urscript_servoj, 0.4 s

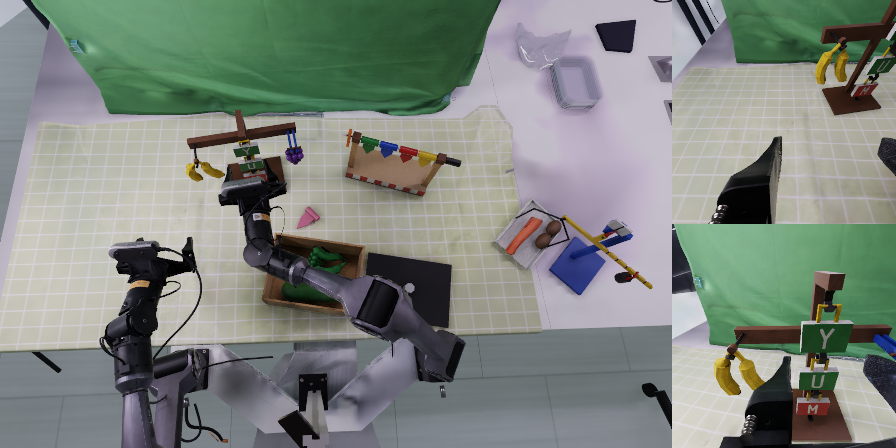R joints 60 129 -102 79 -56 -69, 423 139 209, 97 18 -18, 18 -98 0, 75. L joints 13 43 -27 -28 24 34, 255 313 192, 82 0 -57, 0 -100 -1, 96. Camera 22 1 1045, 30 -7 -95, -4 -100 6
servoj([1.0404, 2.2481, -1.7734, 1.3852, -0.9851, -1.1991]) # right
rq_move(61) # right
servoj([0.2229, 0.7485, -0.4673, -0.4803, 0.4212, 0.5955]) # left
rq_move(7) # left

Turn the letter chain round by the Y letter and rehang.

servoj([0.9731, 2.3466, -1.9351, 1.4309, -0.9160, -1.2965]) # right
rq_move(65) # right
rq_move(4) # left
